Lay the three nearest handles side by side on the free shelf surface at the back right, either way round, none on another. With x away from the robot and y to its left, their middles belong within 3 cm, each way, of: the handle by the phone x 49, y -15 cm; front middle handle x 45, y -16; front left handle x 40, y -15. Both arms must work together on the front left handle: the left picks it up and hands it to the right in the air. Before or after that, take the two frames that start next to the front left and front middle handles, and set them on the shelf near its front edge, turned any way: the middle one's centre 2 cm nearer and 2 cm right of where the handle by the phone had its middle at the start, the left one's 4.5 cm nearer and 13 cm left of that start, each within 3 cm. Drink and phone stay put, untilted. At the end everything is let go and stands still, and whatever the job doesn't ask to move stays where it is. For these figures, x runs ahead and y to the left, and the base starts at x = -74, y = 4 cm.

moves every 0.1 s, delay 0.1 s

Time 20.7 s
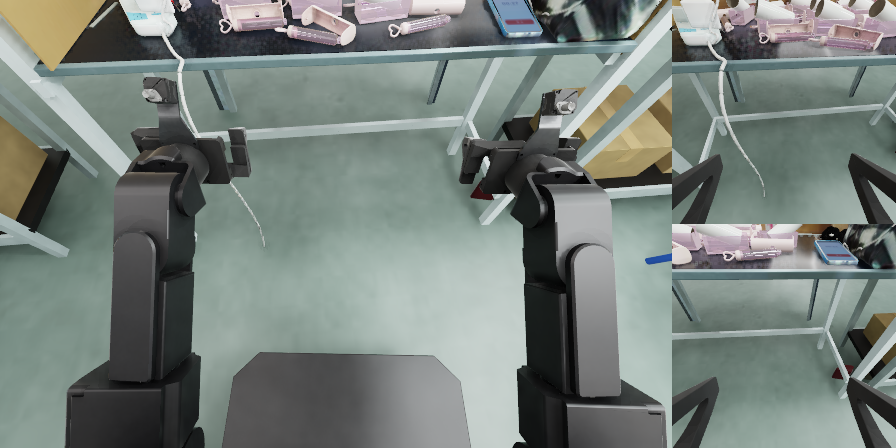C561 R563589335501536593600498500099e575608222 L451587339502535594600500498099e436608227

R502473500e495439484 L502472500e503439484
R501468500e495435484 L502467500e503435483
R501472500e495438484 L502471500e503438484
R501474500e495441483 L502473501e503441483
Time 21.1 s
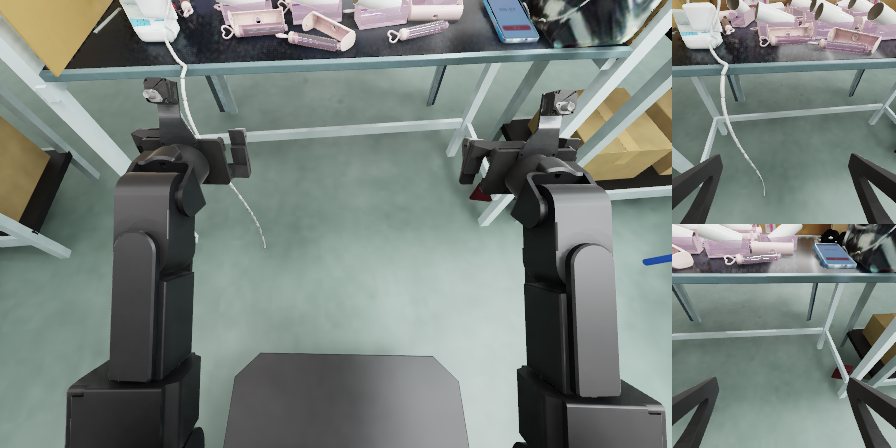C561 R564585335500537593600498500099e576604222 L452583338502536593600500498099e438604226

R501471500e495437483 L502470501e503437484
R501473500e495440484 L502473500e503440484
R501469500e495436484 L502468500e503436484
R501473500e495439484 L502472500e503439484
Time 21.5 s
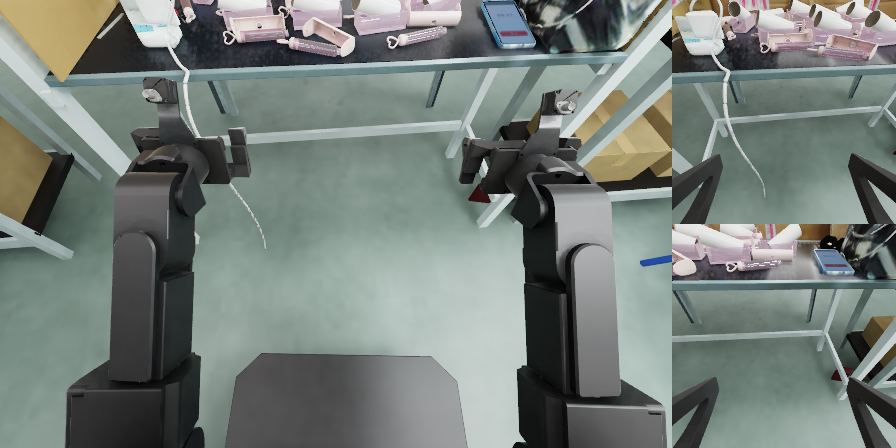C561 R562587335501536593600498500099e574606222 L449585338502535594600500498099e435606226

R501469500e495435483 L502468501e503435484
R501472500e495438483 L502471500e503438484
R501474500e495441483 L502474501e503441484
R501471500e495437483 L502470501e503437483
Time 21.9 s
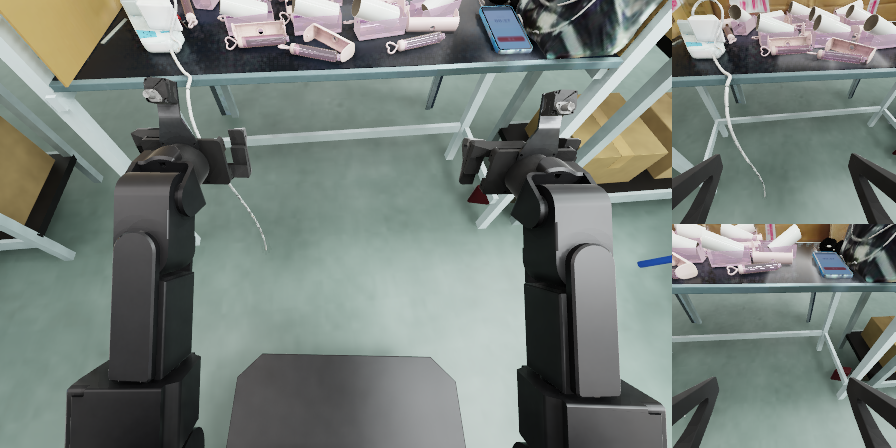C561 R558589335501536593600498500099e570609222 L446587338502535594600500498099e431609226

R502473500e495440484 L502473500e503440484
R501469500e495436484 L502468500e503436483
R501473500e495439484 L502472500e503439483
R501469500e495435483 L502467500e503435484
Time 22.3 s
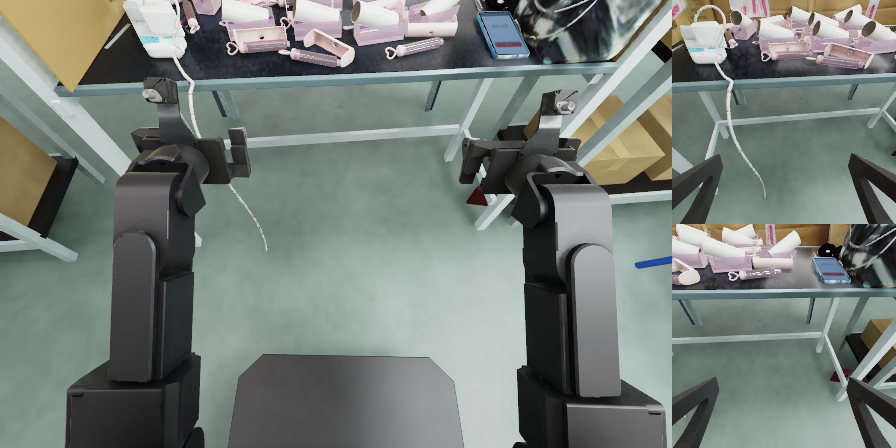C561 R561589335501536593600498500099e572608222 L449587339503535594600500497099e434608227

R501472500e495438483 L502471500e503438484
R501474500e495441483 L502473501e503441483
R501472500e495438483 L502471501e503438484
R502475500e495441484 L502475500e503441484
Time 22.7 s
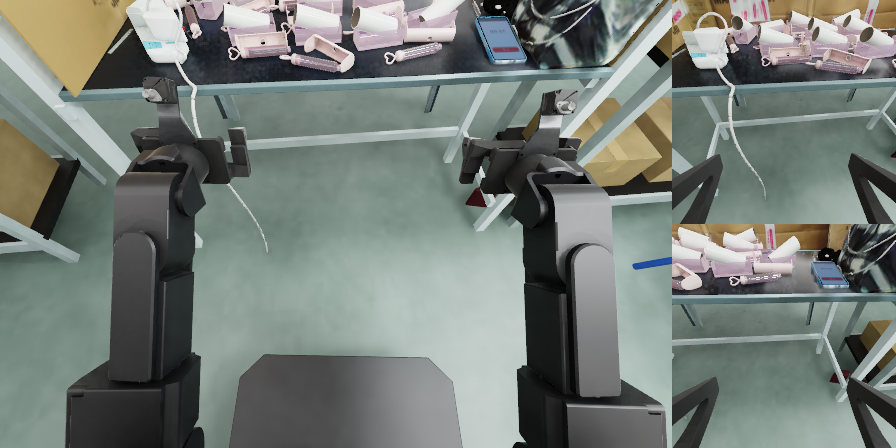C561 R566588340500536593600498500099e578608227 L453586343502535594600500498099e439608231

R501477500e495444484 L502477500e503444483
R501480500e495447484 L502481500e503447484
R502484500e495450485 L501483500e503450485
R502486499e496453485 L501485498e503453485
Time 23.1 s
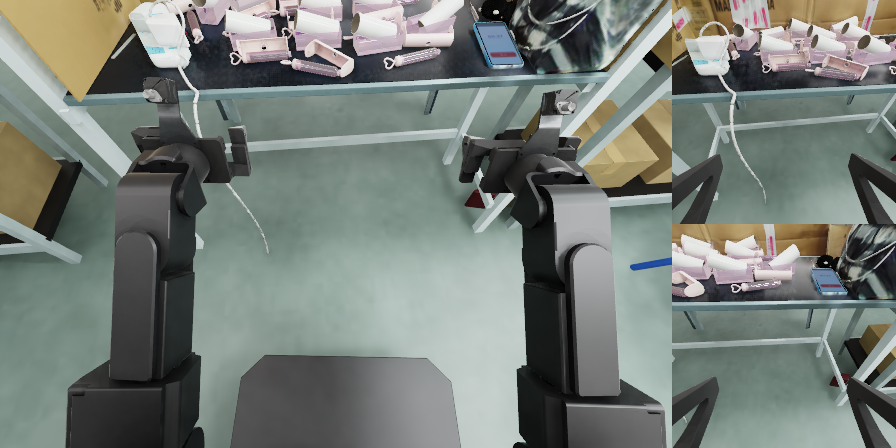C561 R562587338500534594600498501099e575607225 L450585341502533594600500498099e437607228

R502486498e496456486 L501486497e503456485
R501484499e496459488 L501486498e503459487
R500484500e496462490 L501484500e503462490
R500484500e496465492 L501484500e503465492
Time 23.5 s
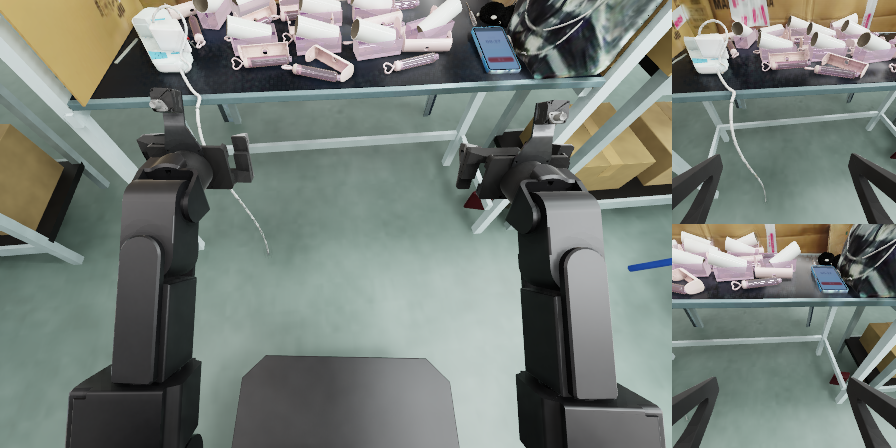C561 R566592336500535594600498501099e578608221 L454590339502534594600500498099e440608225

R500484499e496468493 L501484499e503468492
R500483499e497471494 L501484499e503471494
R501483500e498474496 L500483500e502474496
R501483500e499477498 L500483500e502477497
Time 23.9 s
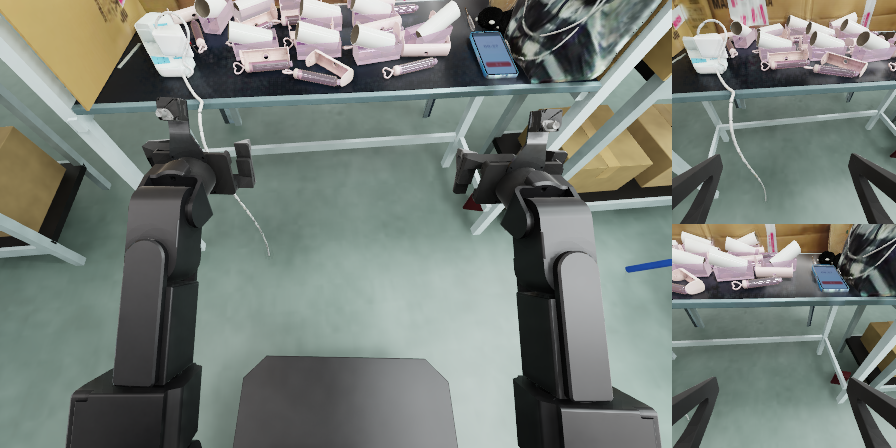C560 R563594336501535594600499500099e574606220 L451591340503534594600500496099e436606225

R501484500e499480498 L500484500e502480498
R500485500e500482499 L501485500e502483498
R500488500e500485499 L501488500e502486499
R499491500e500488499 L500491500e502489499
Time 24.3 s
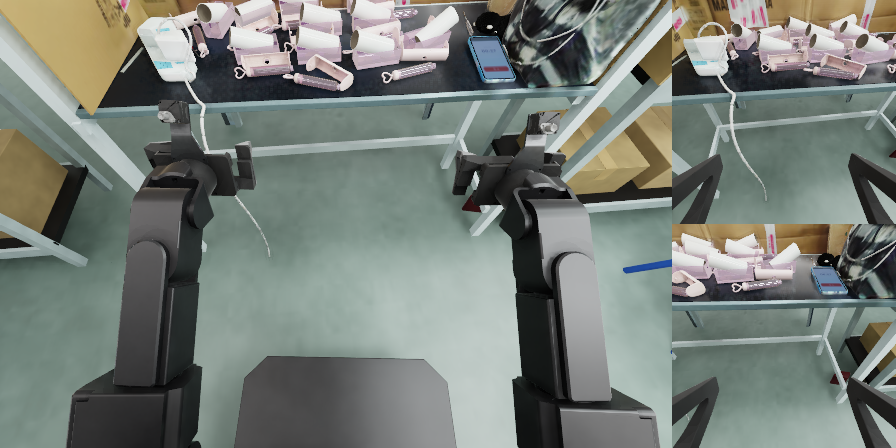C561 R565594337500536593600498500099e575606220 L453592340503535594600500497099e438606225

R500494500 L501494500
R499497500 L501497500
hold
hold
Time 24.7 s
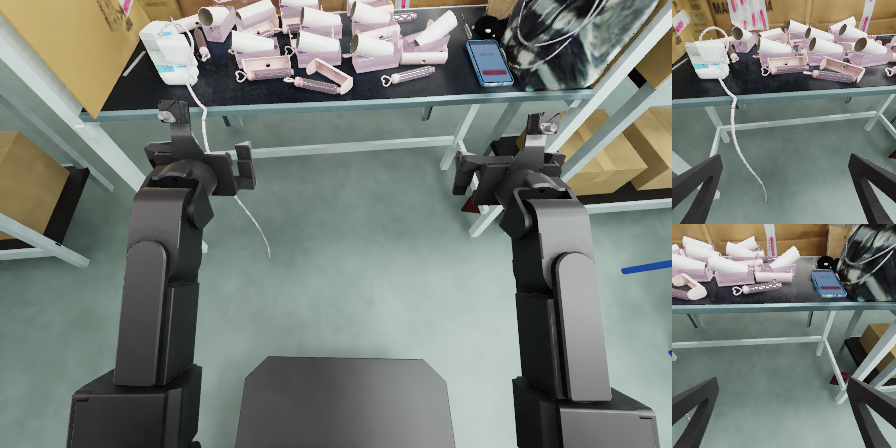C561 R563594336500536593600498500099e573606220 L451592340503534594600500497099e436606224

hold
hold
hold
hold
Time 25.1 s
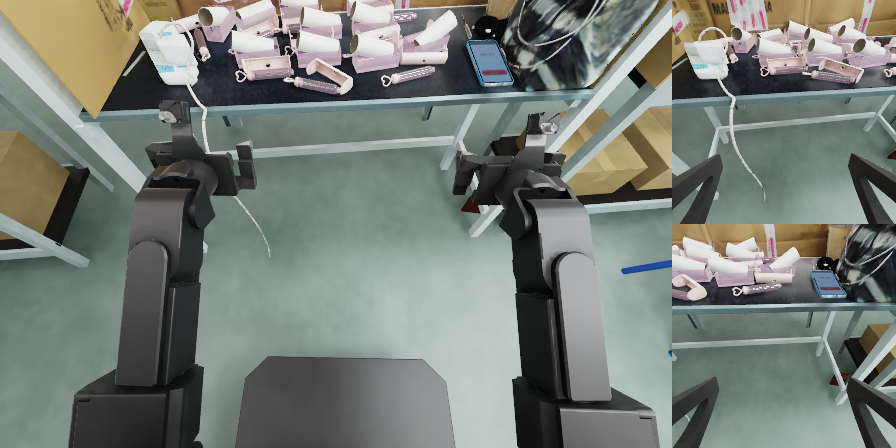C561 R563594336500535594600498500099e573606220 L451592340503534594600500497099e437606224

hold
hold
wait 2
R498499497499496497500 L494497496497503501495
R496499494497493495500 L489495493493506503495
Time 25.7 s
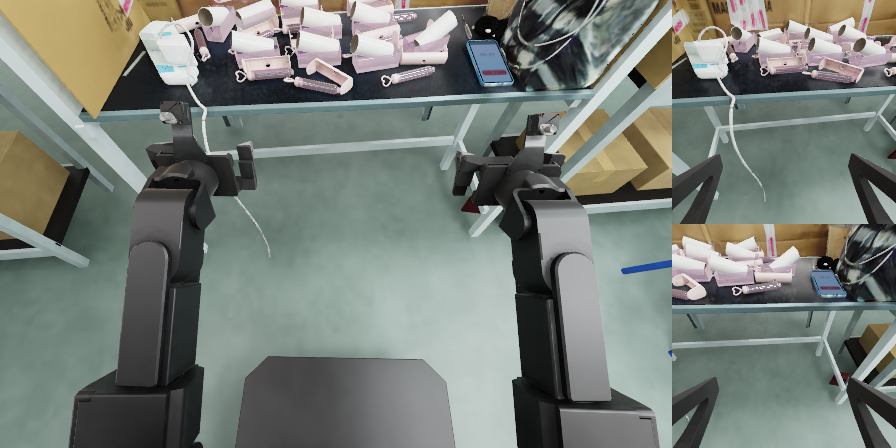C561 R563594336500536593600498501099e575606219 L452593339504536593600500495098e435606224

R496498491496488492495 L476487490491508506486
R493494489497485491495 L469478488490510507489
R494493488497485489493 L467474489491511508484
R491493488496484490500 L469471492492511508490
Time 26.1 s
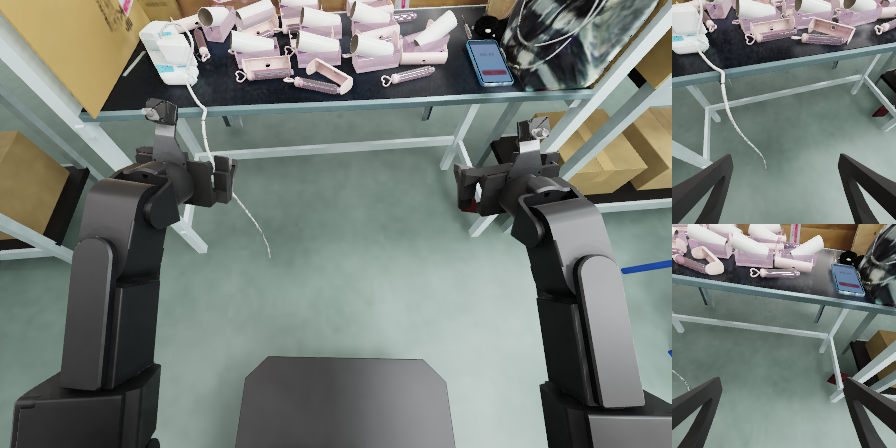C561 R561596333489543590598488518093e584603219 L446594333516554583598501480080e423602224

R490493488496483490493 L468473492491511508484
R492492489497484489495 L469474492491511508489
R492492489497484489494 L469476491491510509484
R490490491497484490500 L470478491490511508490
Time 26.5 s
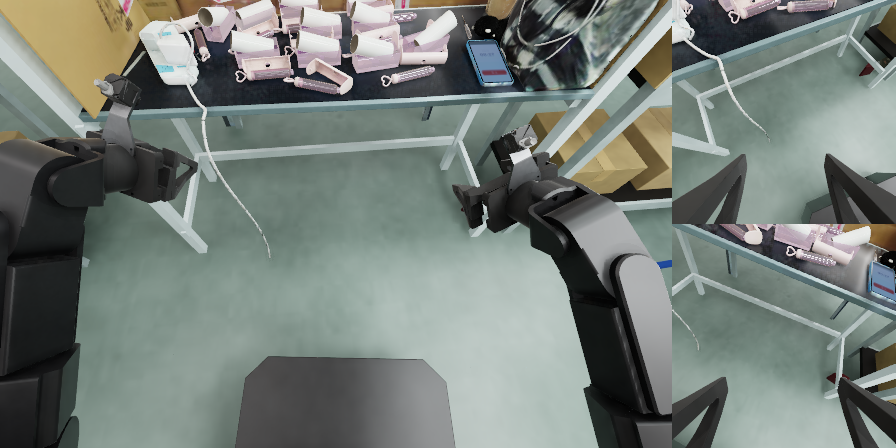C561 R557598327476554581588478541084e597598220 L437588327525569568592504462058e403591228

R491489492497484490494 L470480491489511507484e440443508
R491490491497483490495 L466480493489509508489e438434507
R491491491497483489493 L467484488487512512483
R492491491497484490500 L473484490488512508490
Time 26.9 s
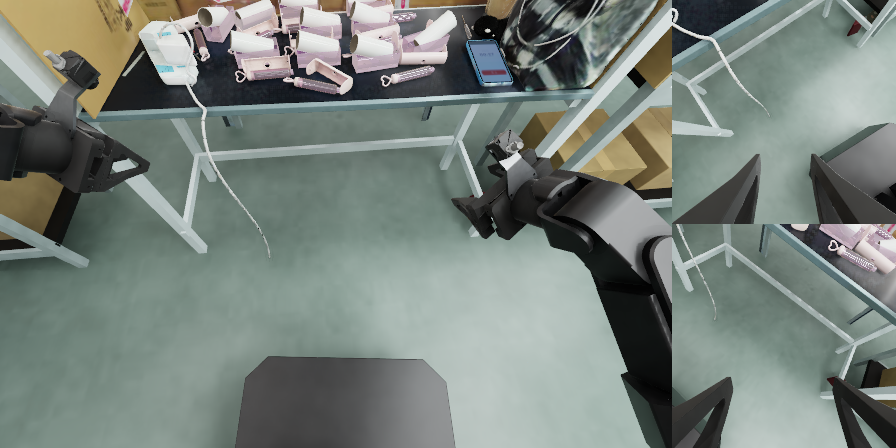C561 R554598322467565569572471562076e607591225 L426582322529582549584503446036e383572231

R490491491497484490494 L478487493490509506489e469445506
R491493490497484489500 L477487495492506506494e470442505
R491492490497483490493 L483491496495504506500
R492493490497484490495 L493494502
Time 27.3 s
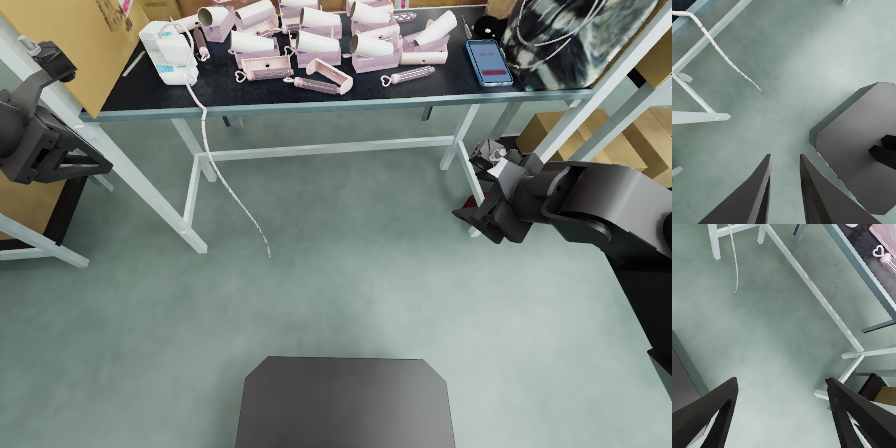C561 R550597317462575555552468579068e614585233 L419578318529590534576500435021e372554233

R493494491497484490494 L500497501e491475502
R491495490496483490500 L500496501e488468502
R494496491496484489494 L494494498499501504500
R494496492496485490495e515470532 L498491501
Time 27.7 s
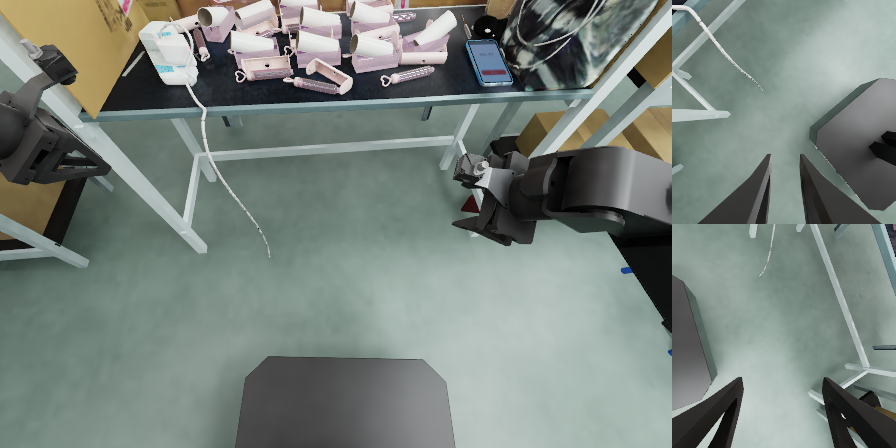C561 R546596311462583540526468591060e619578242 L419579318528590532576500435021e369546233

R494497492496485490493e515466534 L501495501e493474502
R498498490496484488500 L501498501e491469502
R495498491495484489494 L494499497498500503500
R492498490495484490500e501472535 L501498500
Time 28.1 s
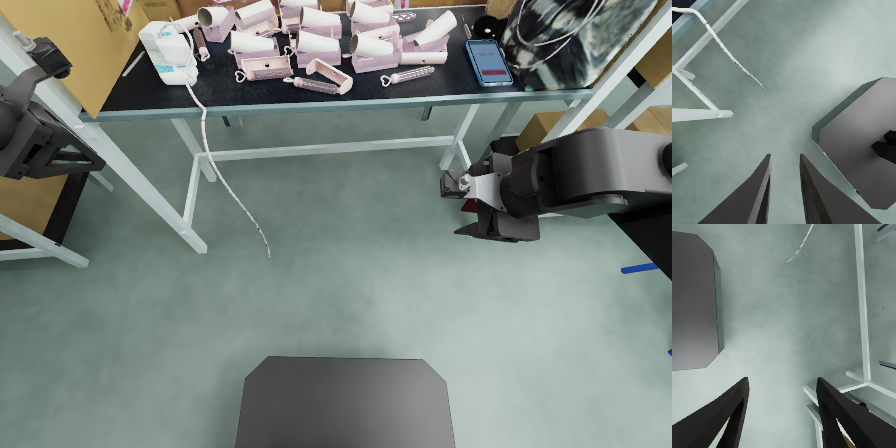C561 R544596306467591525501474597051e623568255 L418577319527590533576501435021e367541234

R491497492496485490493e500468537 L502500500
R496497490495484489500 Le496480502
R498499493496487491496 Le496479502
R496499496498491493500 L496499498
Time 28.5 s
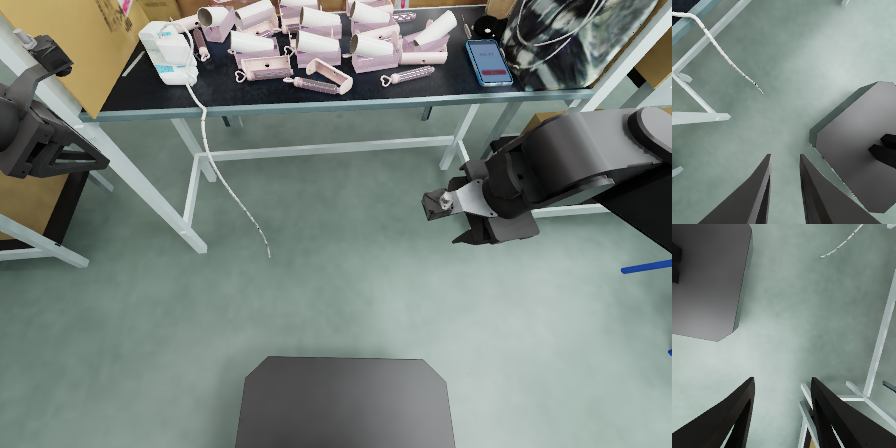C561 R541596302476596511477483596043e622559267 L419578319529590533576500435021e367538234

R494498497499494497500e498482518
R495497499e501483512
R504496503
R504497501
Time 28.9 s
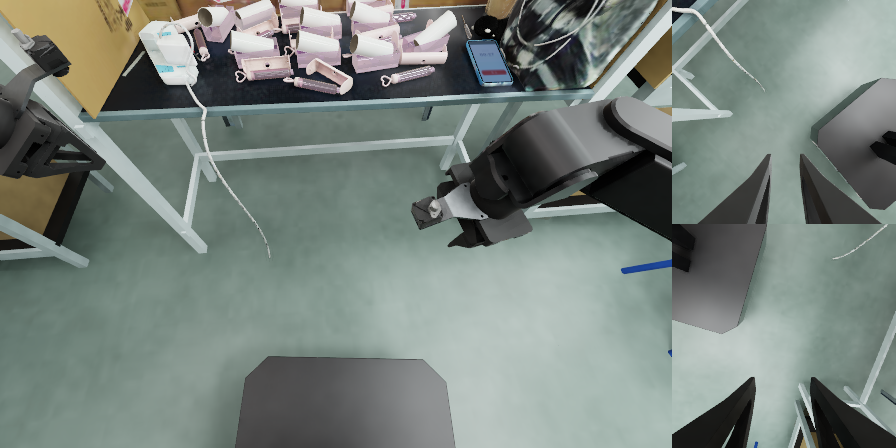C561 R539596301479597507469486594042e621555273 L418577319528590533576500435021e366536234

R503497501
R503497500 L499498500
R502498500
R500498501
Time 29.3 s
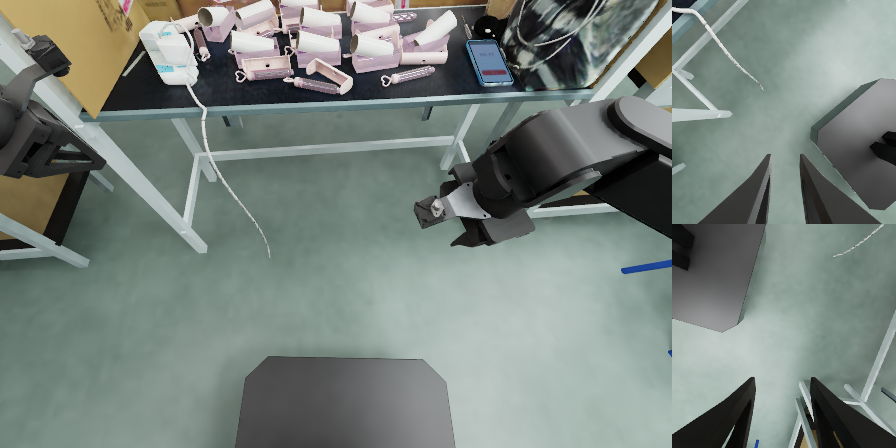C561 R540596301479598507469486594042e622554272 L419577319528590533576500435021e366535235

R499498500
R500498500
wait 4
B505499500
B510499500
B515499500
B519498501
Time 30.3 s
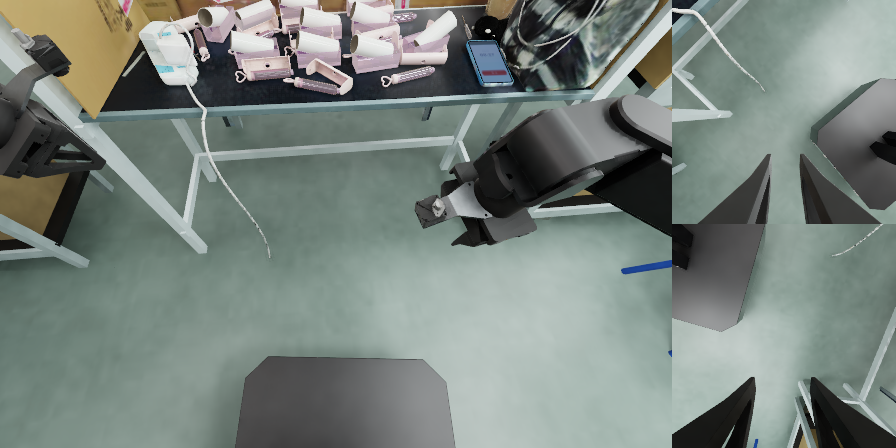C561 R536600304479598508469486594042e618558276 L414582320528590533576500435021e363539236

B520498501
B520497501
B520497500
B520497500
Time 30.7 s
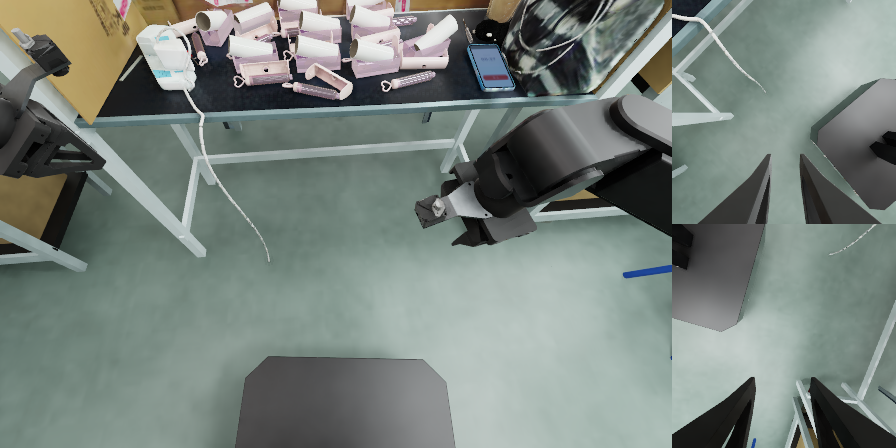C561 R540595302480598508470486594042e621554273 L418577321528590533576500434021e365534237

B520497501
B521497501
B521498500
B521498500
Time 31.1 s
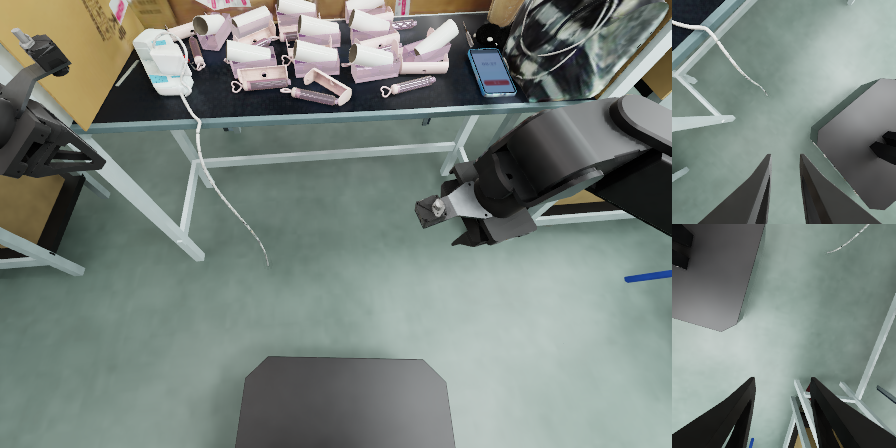C561 R544598303480598508471486595042e625556273 L422579323528590532575500434021e368537240

B520498501
B520497501
B520497501
B520497501
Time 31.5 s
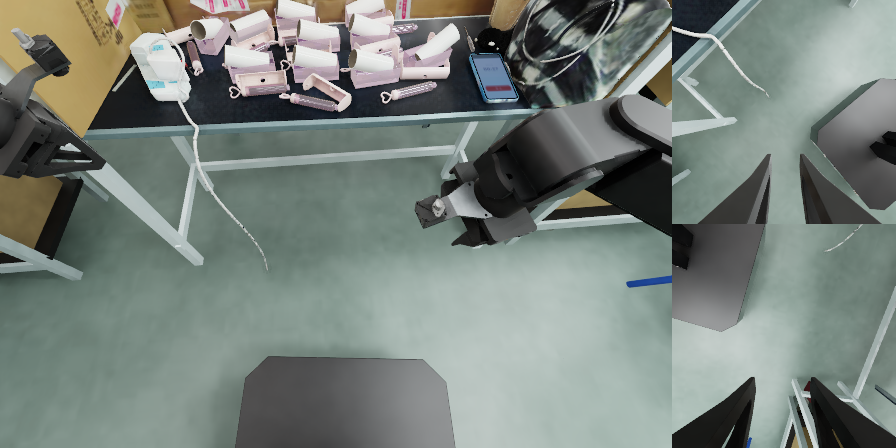C561 R536598302480598508469486594042e618556274 L415579320528590533576500435021e362537235

B520497501
B521497501
B521497501
B521498501
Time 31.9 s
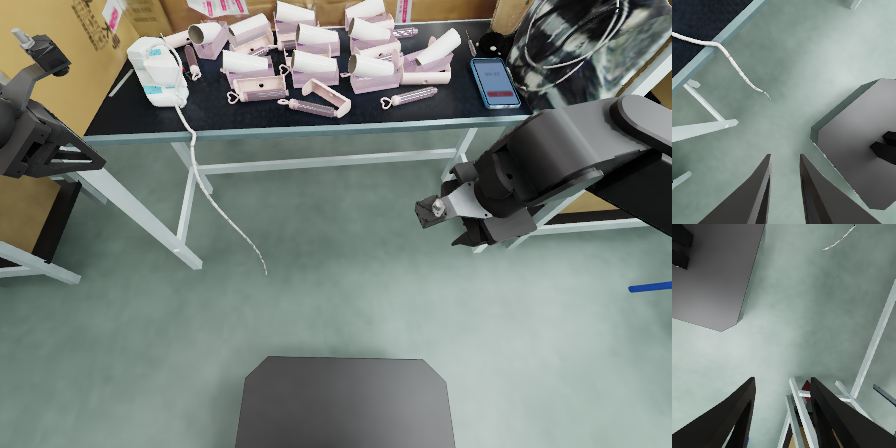C560 R544596303480598508469486594042e625554275 L422578320528590533576500435021e370535236

B520498501
B520498501
B520497501
B520497501
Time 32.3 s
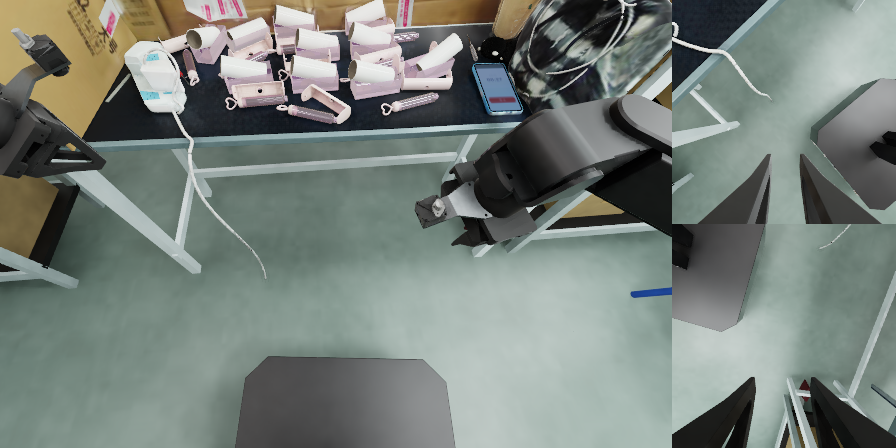C561 R535595300479598508468486594042e617554273 L414577317528590533577500436021e362535232

B520497501
B520497501
B521497500
B521497500
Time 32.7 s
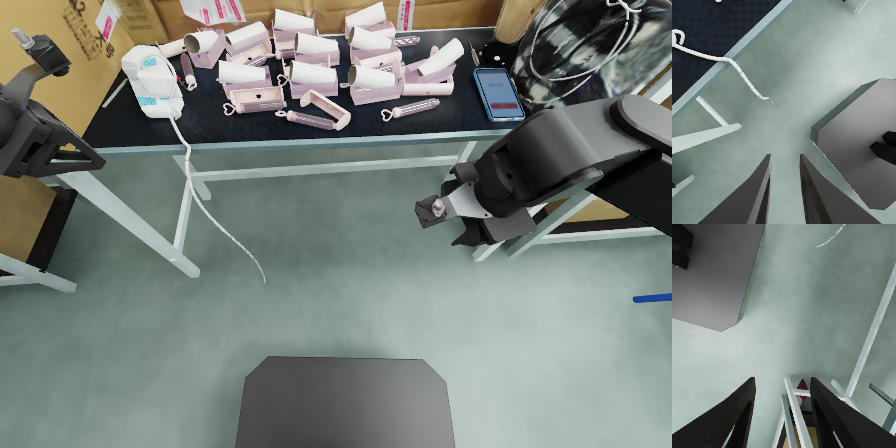C561 R540597302480598508469486594042e622556274 L419579319528590533576500435021e366537235

B521498501
B521498501
B520498501
B520497501
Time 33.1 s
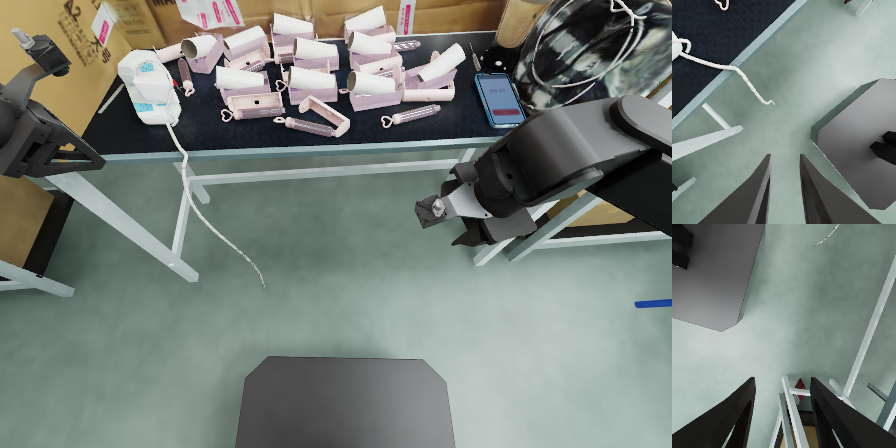C561 R542598300480598508469486594042e623557272 L420580317528590533576500435021e368537233

B520497501
B520497501
B520497501
B520497501
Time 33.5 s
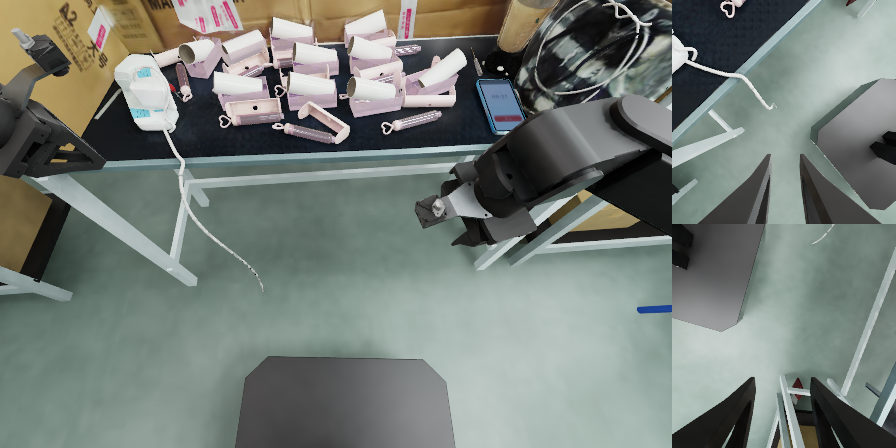C561 R544598299480598508470486594042e625556270 L422579318528590532575500434021e369537234

B520497501
B520498501
B521498500
B521498501
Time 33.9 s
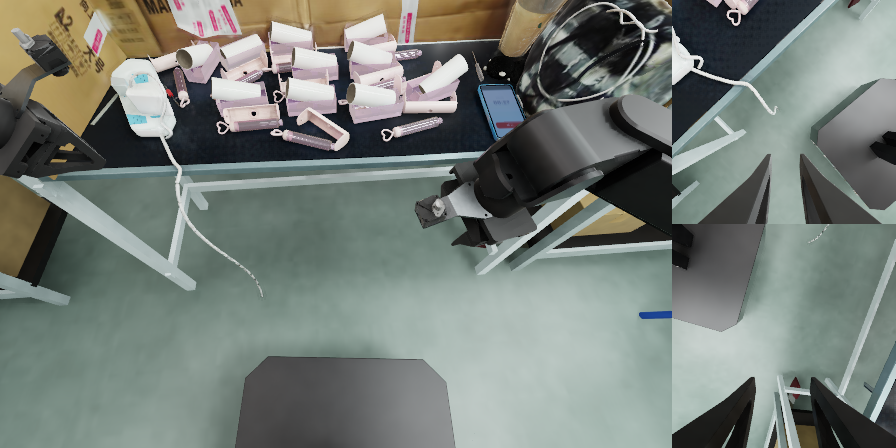C561 R542598302480598508470486594042e623556273 L420579320528590533576500435021e367537236

B521497501
B521497501
B520497501
B520497501
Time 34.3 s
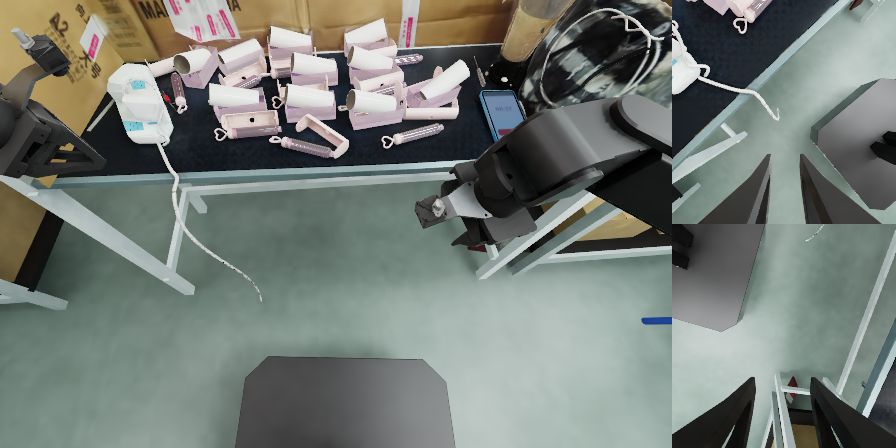C562 R536600303480598508469486594042e618558274 L414582319528590533576500435021e362539235

B520497501
B520497501
B520497500
B520498501
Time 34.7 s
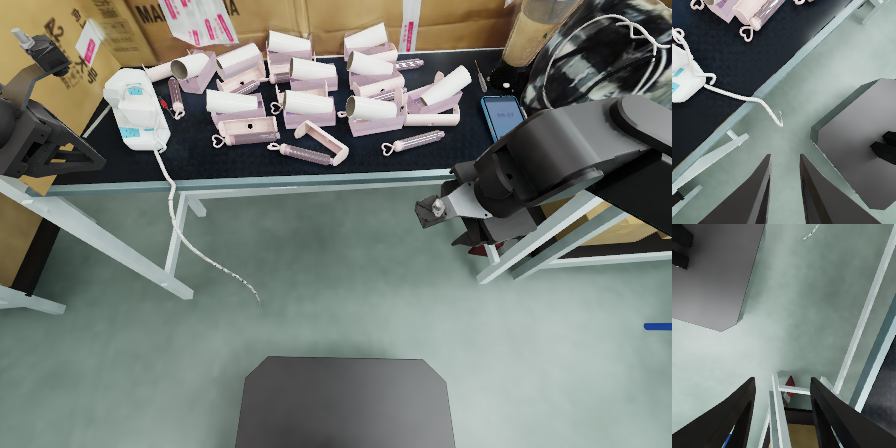C562 R536595298479598508468486594042e618554270 L415577314527590533577500436021e363535229

B520498501
B520498501
B521497501
B521497501
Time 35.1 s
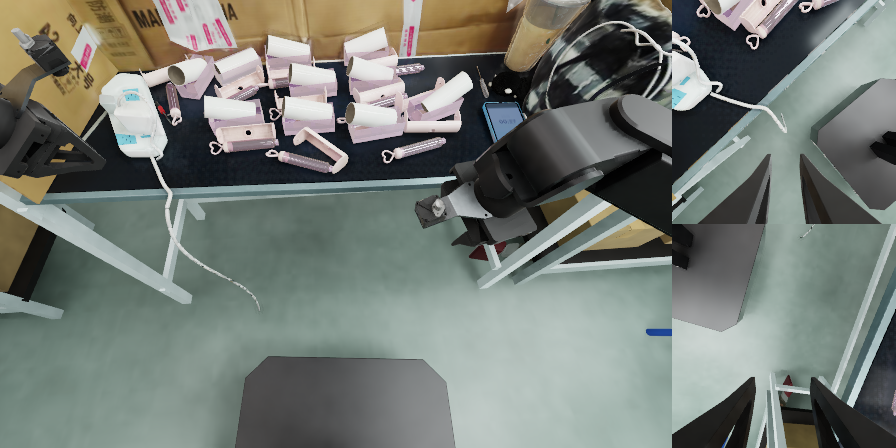C562 R541595304480598508469486594042e623554275 L419577321528590533576500435021e367534237

B521497501
B521497501
B520497500
B520497500
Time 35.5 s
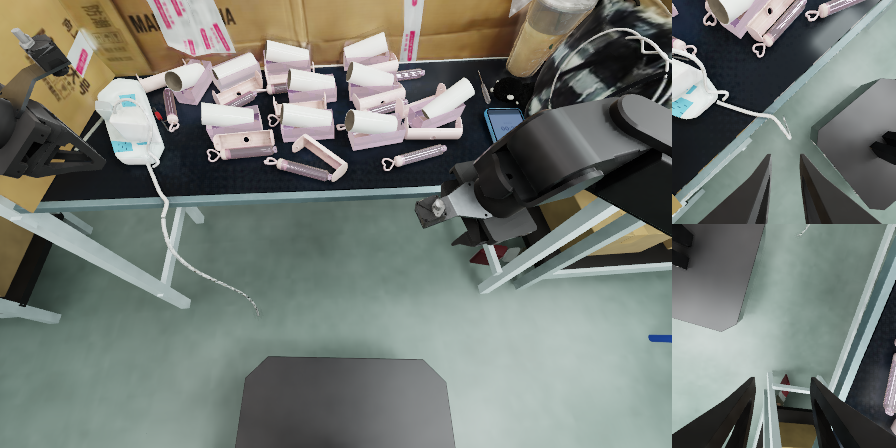C561 R544597300480598508469486594042e625555272 L422578317528590533576500435021e370536233

B520498501
B520498501
B520498501
B520497501
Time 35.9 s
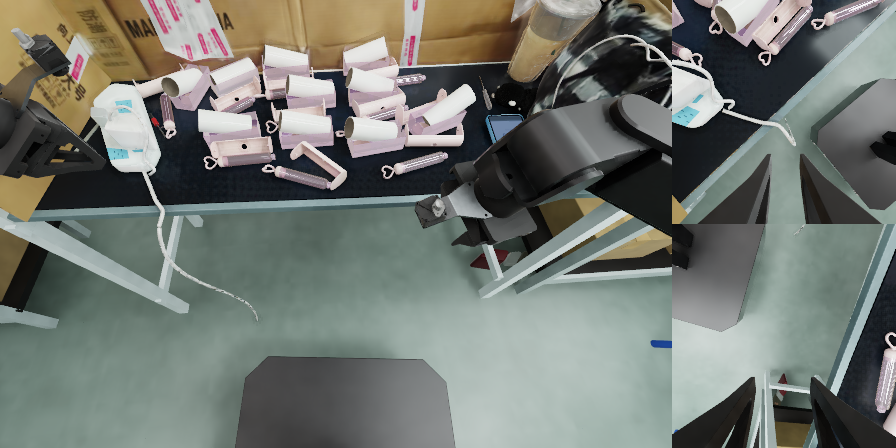C561 R541597303480598508469486594042e623555274 L419578320528590533576500435021e367536236

B520497501
B520497501
B521497501
B521497501
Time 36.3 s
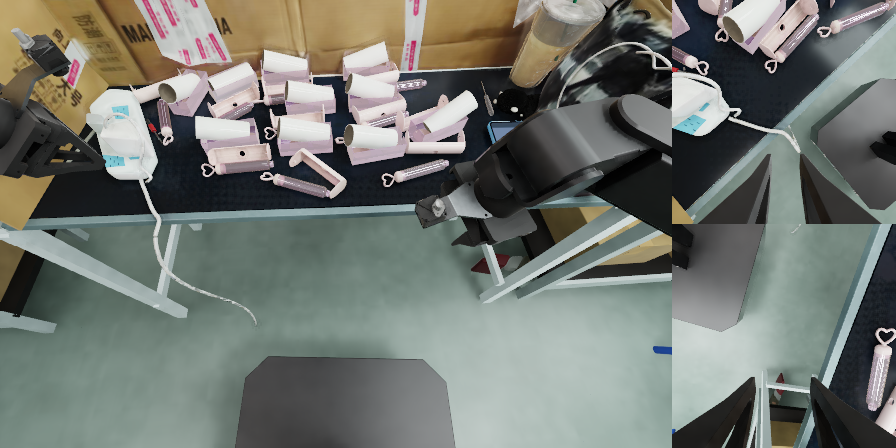C561 R540597302480598508469486594042e621555273 L418578318528590533576500435021e366536234

B521497501
B521498501
B520498500
B520498501
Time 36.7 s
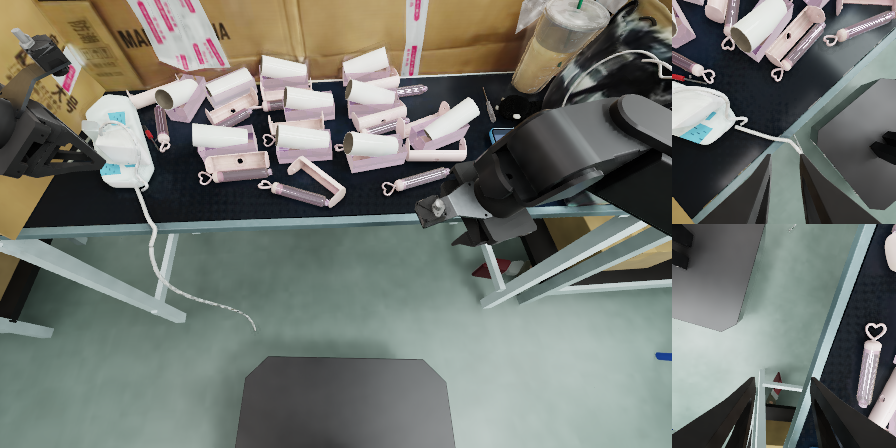C561 R539599299480598508469486594042e621558271 L417581316528590533576500435021e366538232

B520497501
B520497501
B520497501
B520497501
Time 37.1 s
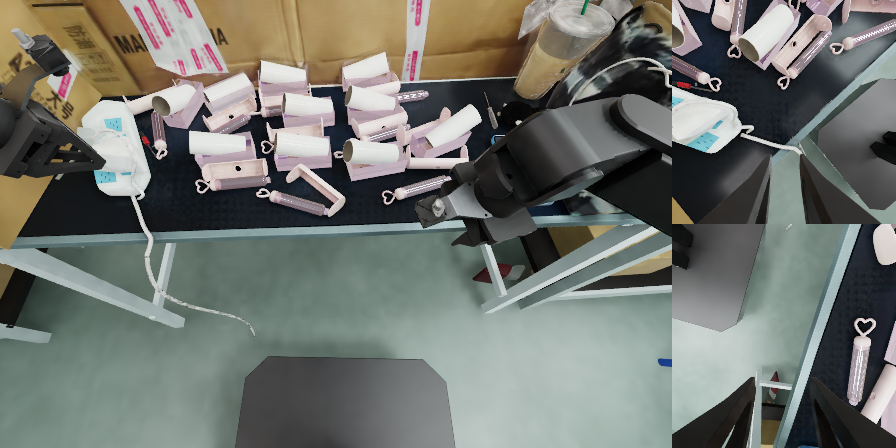C561 R542591301480598508469486594042e624550272 L421573319528590533576500435021e368530235

B520497501
B521497500
B521497500
B521498501
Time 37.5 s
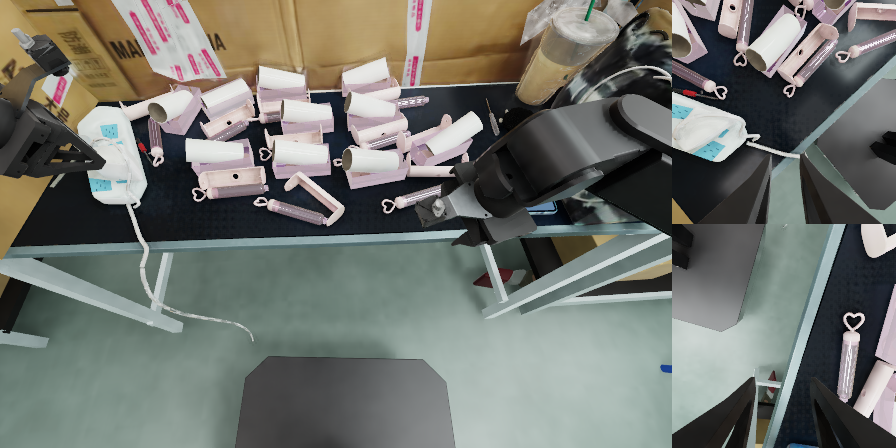C561 R542596301480598508469486594042e623554273 L420577318528590533576500435021e368535234

B521498501
B520498501
B520497501
B520497501
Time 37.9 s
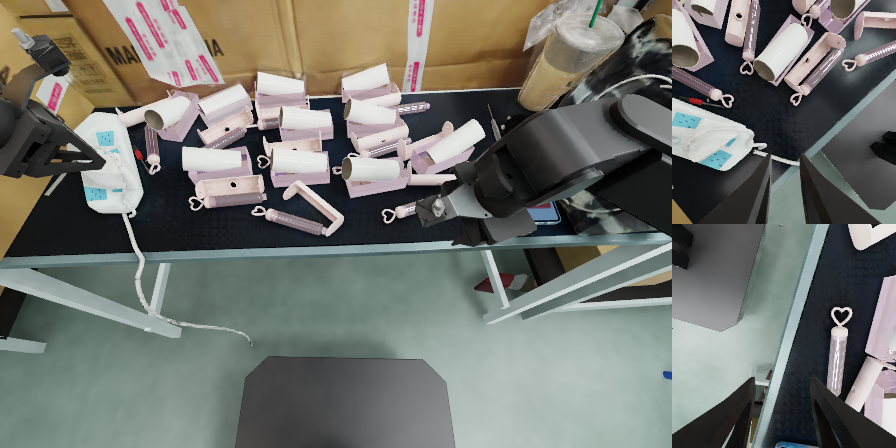C561 R543599302480598508469486594042e625557274 L421581319528590533576500435021e369538235

B520497501
B520497501
B520497501
B520497501
